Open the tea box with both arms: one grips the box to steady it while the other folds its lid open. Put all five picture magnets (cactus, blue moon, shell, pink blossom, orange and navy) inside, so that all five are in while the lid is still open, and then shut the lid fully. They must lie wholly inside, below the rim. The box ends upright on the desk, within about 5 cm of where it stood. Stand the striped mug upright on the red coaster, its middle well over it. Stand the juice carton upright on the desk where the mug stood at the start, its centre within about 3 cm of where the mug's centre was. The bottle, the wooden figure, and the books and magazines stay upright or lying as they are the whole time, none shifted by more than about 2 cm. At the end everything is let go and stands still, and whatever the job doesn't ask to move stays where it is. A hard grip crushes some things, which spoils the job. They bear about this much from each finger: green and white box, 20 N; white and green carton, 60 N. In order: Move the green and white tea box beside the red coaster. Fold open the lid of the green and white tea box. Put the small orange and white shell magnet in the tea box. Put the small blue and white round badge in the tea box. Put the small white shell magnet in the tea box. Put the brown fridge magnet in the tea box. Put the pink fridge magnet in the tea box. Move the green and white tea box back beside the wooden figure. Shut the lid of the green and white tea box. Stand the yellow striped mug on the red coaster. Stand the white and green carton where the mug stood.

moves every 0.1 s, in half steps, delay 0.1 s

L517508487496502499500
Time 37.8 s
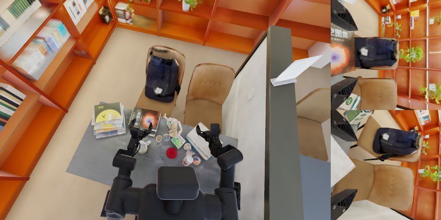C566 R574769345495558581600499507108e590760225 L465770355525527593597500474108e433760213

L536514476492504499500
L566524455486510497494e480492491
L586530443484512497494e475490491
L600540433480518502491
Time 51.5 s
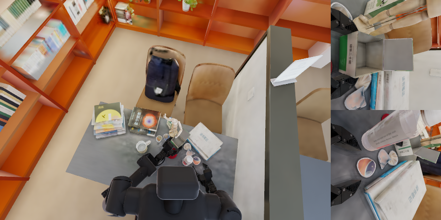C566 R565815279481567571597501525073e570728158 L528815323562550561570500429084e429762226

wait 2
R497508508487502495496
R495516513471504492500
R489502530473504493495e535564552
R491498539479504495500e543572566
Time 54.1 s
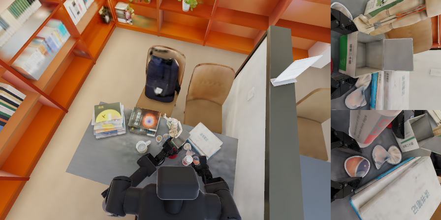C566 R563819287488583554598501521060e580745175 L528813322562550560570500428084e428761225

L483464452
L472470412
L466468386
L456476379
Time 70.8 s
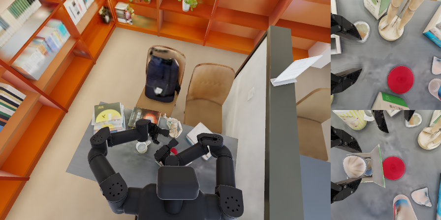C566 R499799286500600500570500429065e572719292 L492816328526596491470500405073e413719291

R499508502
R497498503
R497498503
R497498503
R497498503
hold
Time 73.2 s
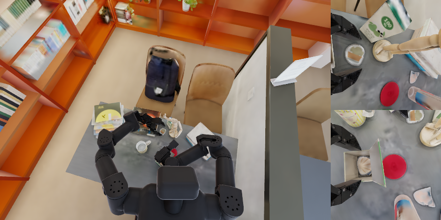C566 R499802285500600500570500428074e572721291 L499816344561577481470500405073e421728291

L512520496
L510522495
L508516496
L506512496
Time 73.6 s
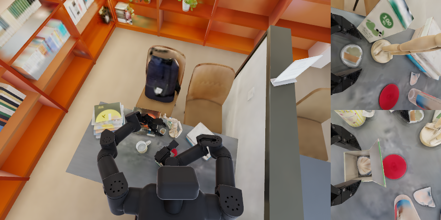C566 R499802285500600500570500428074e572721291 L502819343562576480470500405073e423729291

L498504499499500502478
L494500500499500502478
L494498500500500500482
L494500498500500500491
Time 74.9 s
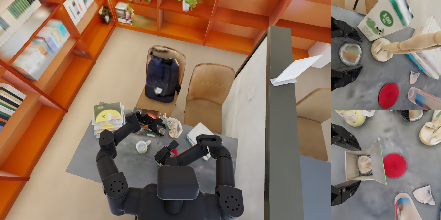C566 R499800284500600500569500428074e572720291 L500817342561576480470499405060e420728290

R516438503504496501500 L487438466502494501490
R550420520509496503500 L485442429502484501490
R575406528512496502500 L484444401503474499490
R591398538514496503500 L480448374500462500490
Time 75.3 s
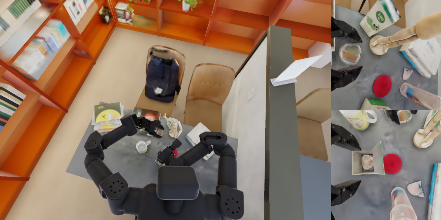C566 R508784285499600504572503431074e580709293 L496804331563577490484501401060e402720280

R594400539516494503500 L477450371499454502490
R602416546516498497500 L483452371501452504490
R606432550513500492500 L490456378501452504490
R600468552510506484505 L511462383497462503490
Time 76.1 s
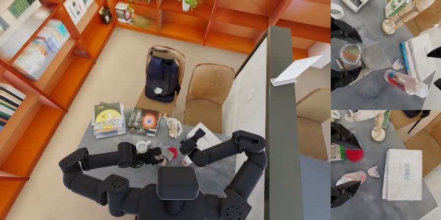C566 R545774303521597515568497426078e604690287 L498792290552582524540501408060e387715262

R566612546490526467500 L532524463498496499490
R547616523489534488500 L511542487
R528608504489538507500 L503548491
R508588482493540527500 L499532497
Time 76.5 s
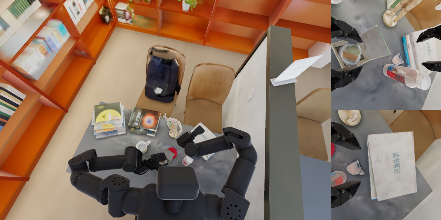C566 R554793309533594505552486416078e599697289 L502797285552582525542501409060e391723262

R495570471499540540500 L499512496
R490566461502536543500e581602401
R489570460503532541500e571604387
R493570466500520525500
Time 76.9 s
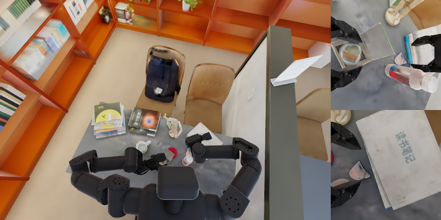C566 R553808306507600501531498405078e611714276 L502799285552582524542500409060e391724262

R496560480497510509500
R497532497
R498512499e498518489
R497500503e499514491
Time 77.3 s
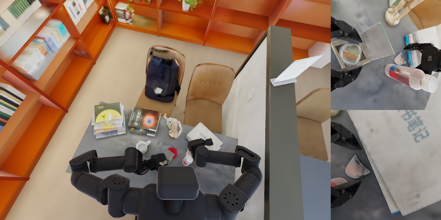C566 R553817302500600500525500403078e615723267 L502799285552582524542500409060e391724262

hold
hold
hold
hold
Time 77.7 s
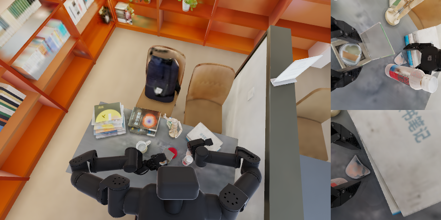C566 R553817302500600500525500403078e614725266 L502799285552582524542500409060e391724262

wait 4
R494506498 L499500504
R489514496 L497500509
R489518496 L497500509500500500514
R494520494 L497498509500500500510
R499514496e496520488 L500498506500500500508
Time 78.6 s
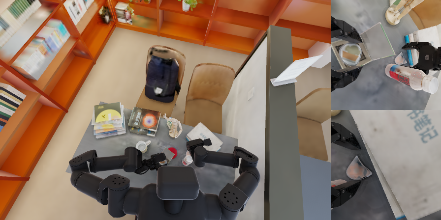C566 R551820302499600500525500403078e613727266 L502800285552582523541499409068e391724262

R499508496e498518487 L498498506
R499506496500500500477 L499498504
R499502497500500500477 L499498504
R501502498500500500482
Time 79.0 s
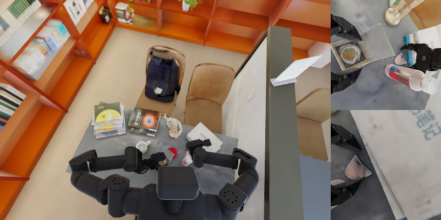C566 R551821302500600500525500403069e613729265 L502800286552582523541499409069e391723262

R501502498500500500492
R501502498500500500492
R501502498500500500493
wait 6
R503478503500500500490 L494480494
R505456510 L489460488
R504446520500488494490 L488462487504494495505
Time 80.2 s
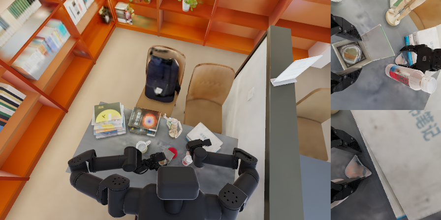C566 R551818302500600499525499403064e612728266 L501797285552582523541499409069e390722261

R500450523498476487490 L487474489506490489505
R493458525499462478490 L481500481507478481516
R492464529500456475490 L479518476509470475514
R488470528502448471490 L473536463507468475521
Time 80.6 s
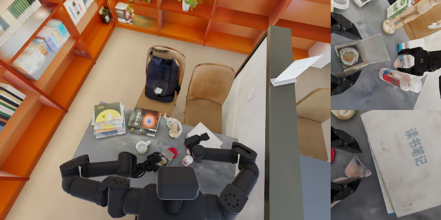C566 R550810305511599498543494410064e609720274 L498792286557573536552501415079e384716253

R488472528505444468490e440434574 L473544467508468477514
R484468526509438467490e432424574 L476538471505478485510
R484462528512434466490 L481528474504488489505
R471454515514436471490 L480512467512484489500
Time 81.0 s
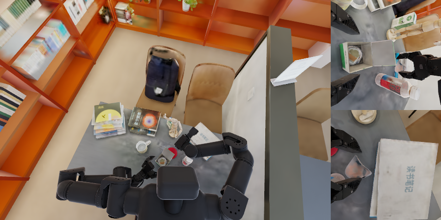C566 R547803311533594513576482438064e597708288 L494797283560560553568498426097e382716243

R460446505514438477490 L475506451517480489500
R443430482508450490490e444424533 L484522448508486490500
R430418469504460499490e450418527 L491538465502492494500
R420416462499472508490 L500544487
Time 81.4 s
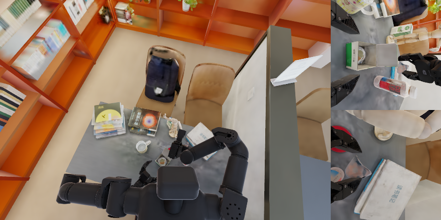C566 R537792308533589530591478464064e587698294 L490798277557551565575500434098e383719239

R418422450493482514490 L506548496
R410444449489482519490 L504530499
R406462448487480519490e465474509 L503510499
R404498447485478518490e456486510
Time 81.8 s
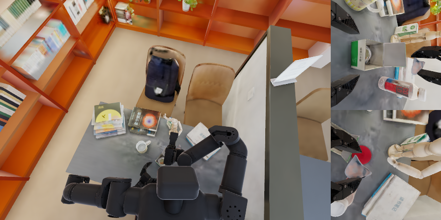C566 R521780298520594528597485479064e582691296 L491805276556551565576500435098e385724239

R404518454487472519490
R414546455484472516490
R420558457483474513490
R439566468485480507490
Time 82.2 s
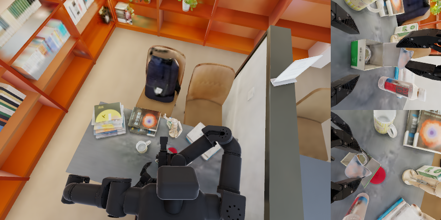C566 R500787288502598519600498502064e573695298 L491805276556550565576500435098e385725239

R455568476490486505490
R481562487495494502490
R496556492e501552492
R503534499e507540492
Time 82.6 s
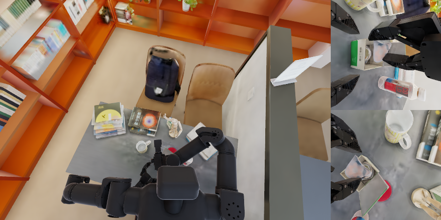C566 R494797285498599515600501508064e569701297 L491805276557550565576500435098e385725239

R505516493
hold
hold
hold
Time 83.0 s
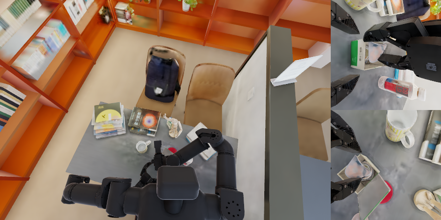C566 R494800285498599514600501508064e570705296 L491805276557550565576500435098e385725239

hold
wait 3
R505500498500500500506
R508500496
R505500498498500499514
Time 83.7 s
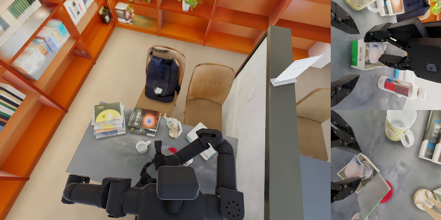C566 R495800285498599514600501508064e570705296 L491805276557550565576500435098e385725239

R501500498500500500509
R499498502500500500507
hold
hold
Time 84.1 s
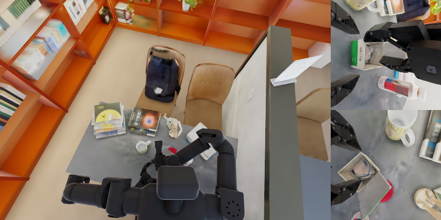C566 R495800284499599514600500508072e570705296 L491805276557550565576500435098e385725239

hold
hold
L510510514
L521520526
R494480494 L529524540
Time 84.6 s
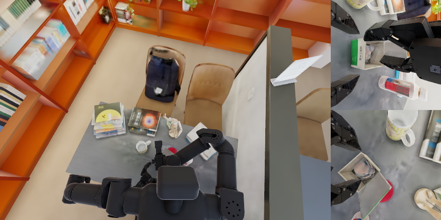C566 R495800284499599514600500508072e571705296 L492807277557551565575499434098e386726239

R489458488e497498501 L534526543
R495442496499486502495e516476503 L530524542
R507440511497474501495 L525520536
R532436543498460499495 L512510521502498501495
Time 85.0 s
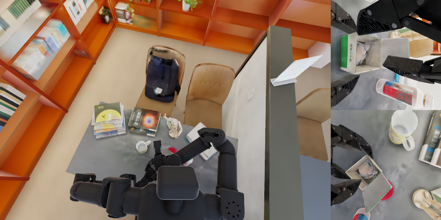C566 R495792283498599512599500514071e573702297 L499812284557551565575499434098e391733241

R546434563497448501492 L503502510502498501495
R548444570501452498492 L498500506500500500495
R540456561504460495492 L499500504500500500492
R530482540501462496492e519480494 L496500505502500501492
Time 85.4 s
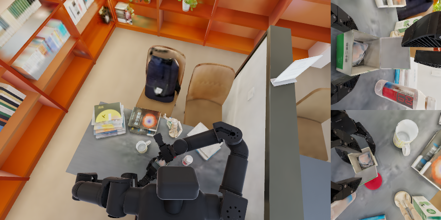C566 R504780293496600509586499551061e584688296 L500813285557550565575500434092e392735242

R528502535501460498492e517498495 L496498505502498501492
R521524524497464501492 L499498502500500500492
R520534522497468503492 L502498501500500500494
R512548508496482501492
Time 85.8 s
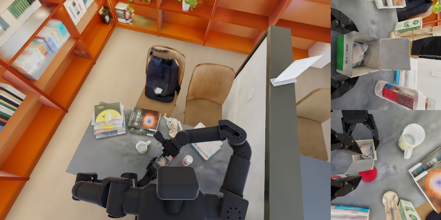C566 R508782298493600507571500570053e586686295 L499813286556550565576500435084e392734242

R505554498498496499492
R500536489498498499492
R499516491498500499492 L500500500501500498507
R499504497500500500492
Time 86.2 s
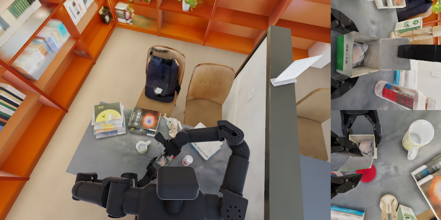C566 R509789299493600506568501573044e585690295 L499813286556550566576500435084e392734242

R499504497500500500492
R499502497500498500494
hold
hold
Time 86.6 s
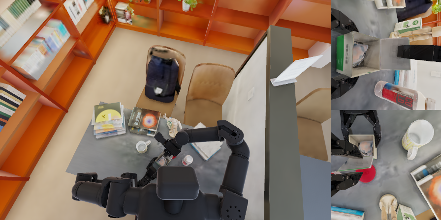C566 R509790299493600506568501573035e585690295 L499813286557550566576500435084e392735242

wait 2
R485488476
R471476456500502500500
R462474451497500503488
R465480460494500506488
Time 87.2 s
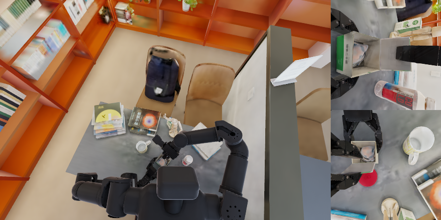C566 R504787292493600505568502573032e583691296 L499813286557550566576500435084e392735242

R468498465490500509490e500530500
R466516463487500512500e503546497
R471530467485502514500
R476532477485502514500
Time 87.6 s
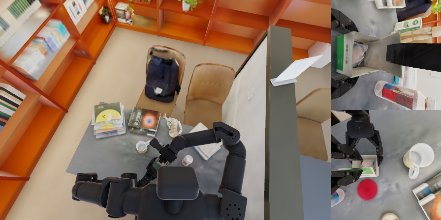C566 R499788286486599498567511573023e583695296 L499813286557550566576500435084e392735242

R483534483488502511500
R488536487491502507500
R493540491
R498546495
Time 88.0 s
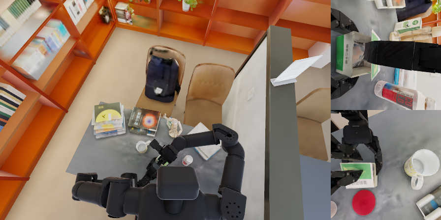C566 R495794282479597490566522572024e583702295 L499813286557550566576500435084e392735242

R502532501e498532493
R506514502e502520494
hold
hold
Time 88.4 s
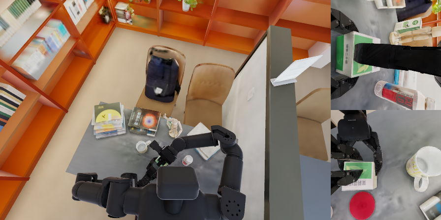C566 R495799281479597490567522571023e583706294 L499813286557550566576500435084e392734242

hold
R501482503 L502484501
R501464503 L503470503
R512460515503502499500 L522470522500502500500
R526466524504504499500 L539480541500506500500
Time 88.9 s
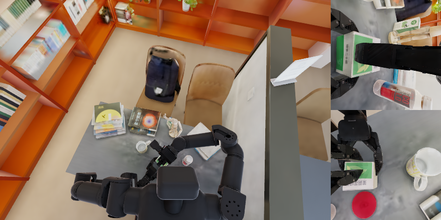C566 R496795282479597490567521571023e586704294 L500810286557551564575500434084e392734243

R556476545508512496500 L560486565503510499500
R579484559508516494500 L570494578503510497500
R593482573508522494500e579484468 L562496570505508498500
R601478575511524493500e581482463 L548496557504508499500
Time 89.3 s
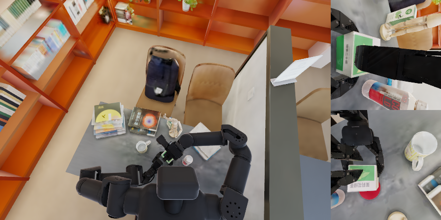C566 R510791292482598497575516564023e596699290 L513810298562550561570499429084e397739249

R600472577511524493500 L542494555502506501500
R600468577511522493500 L541488563
R600470584507524492500 L553484578503502499500e543528530
R600474590503524491500 L562486589e554532534
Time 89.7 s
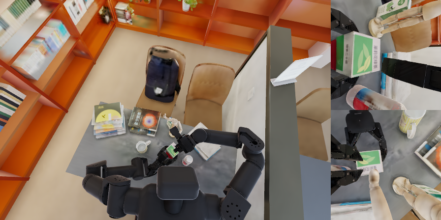C566 R530787307488599505585508552023e608694284 L522810308564551558567500426084e404743256

R597478593500522489500 L554492587
R597482593496520488500 L543500572
R591486591493518489500 L522518540
R584488587493518491500e480494516 L508526520
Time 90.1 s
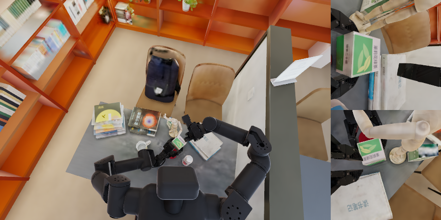C566 R547784322495600503591503541023e610690282 L531810320564550558567500426084e412748260

R562490566496514492500e480500514 L500520506500500500514
R540494548498510495500 L500508500500502500514
R515496522 L499476502500500500511
R507496511 L499456504502500501505
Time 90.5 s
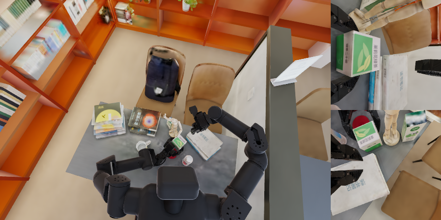C566 R558783333500600500594500534023e607689285 L531813321564551558567499426094e414749261

R499496502 L499434504
L494430500500500500500
L477430486494502504495
L466432477493504508495
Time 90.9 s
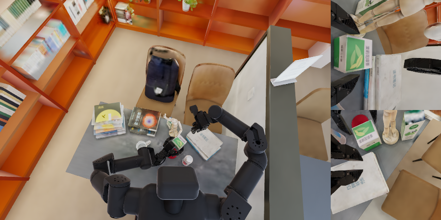C566 R559783334500600500594500533023e607689285 L529800319564553556567499425096e408744262

L455442472492504510495e457464496
L451448466490506511492e458462494
L435460462487508514492
L421462466485510518492
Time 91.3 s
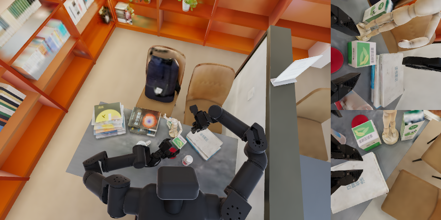C566 R559782334500600500594500533023e607689285 L520793312561562549564497423089e401736262

L396470476486512523492
L377478487486516527492
L363490497489518532492
L363494503491518531492
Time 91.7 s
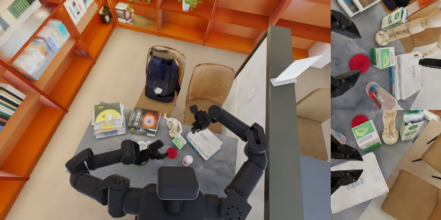C566 R559782334500600500594500533023e607689285 L495789305552580531554498416078e388718261

L365492499489516530492
L365488497487516531492
L391486498490512528492
L413488501494510523492
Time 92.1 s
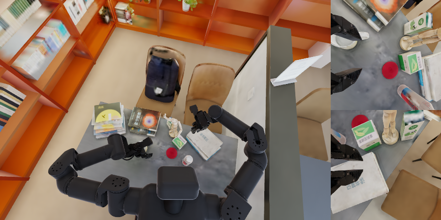C566 R559782334500600500594500533023e607689285 L472789302538591518545499411070e382705257

L454504499495506513492
L480516504500502506492
L493514502500500500492
L497506497498500499492
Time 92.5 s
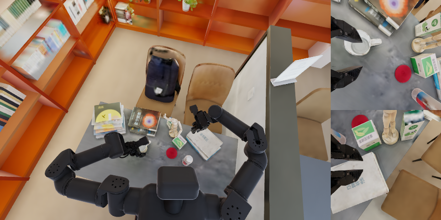C566 R559782334500600500594500533023e607689285 L463790302532594514541500409059e381702256

L496502501500500500492
L499502502500500500492
L497502501500500500492
L498500499499500502492
